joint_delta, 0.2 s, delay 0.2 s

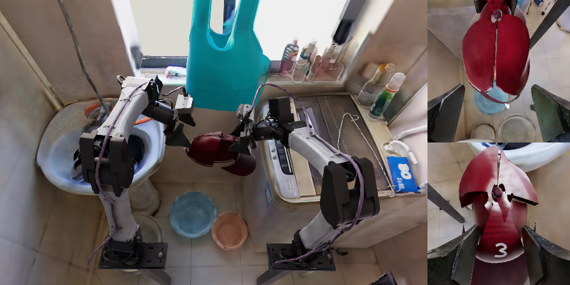R joints 14 92 64 -18 -62 -43, 334 -45 960, 11 93 -35, 99 -12 0, 54. L joints -7 110 102 -80 61 87, 345 95 988, -9 -86 -49, -100 10 2, 87. Camera -160 24 1664, 57 -1 -82, 1 -100 1

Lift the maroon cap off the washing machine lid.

R500500498498502502460 L459479471586494416500
